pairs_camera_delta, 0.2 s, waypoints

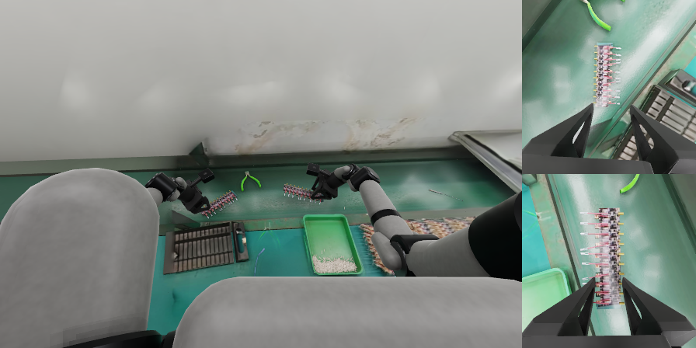R 209 74 828, -52 49 70, 25 -69 67, 42. L -215 107 782, 34 42 84, 64 55 -54, 59. Base. Camera 709, 1 -70 -72

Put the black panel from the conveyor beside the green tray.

R: position x=+0 y=+0 z=+0 rotation rx=+0.1 ry=+0.0 rz=-0.1 grip=-42 | L: position x=+0 y=+0 z=+0 grip=+2 | base forward=-9 left=+3 turn_left=+0.0
